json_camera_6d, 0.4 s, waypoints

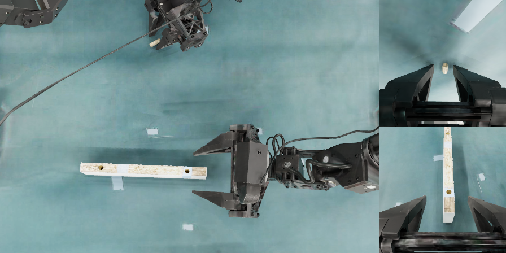R 18 79 740, -91 6 41, 3 -98 22, 61. L -61 -178 849, -41 43 81, 51 84 -18, 25. Camera 809, 0 -21 -98
{"right": {"position": [0.018, 0.079, 0.740], "rotation": [-0.418, -0.211, -0.883, 0.030, -0.975, 0.219], "gripper": 0.061}, "left": {"position": [-0.061, -0.178, 0.849], "rotation": [0.756, -0.340, 0.559, 0.513, 0.838, -0.184], "gripper": 0.025}}

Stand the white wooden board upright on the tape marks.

{"right": {"position": [0.018, 0.079, 0.740], "rotation": [-0.418, -0.217, -0.882, 0.040, -0.975, 0.221], "gripper": 0.061}, "left": {"position": [-0.062, -0.176, 0.852], "rotation": [0.755, -0.333, 0.564, 0.509, 0.841, -0.185], "gripper": 0.024}}
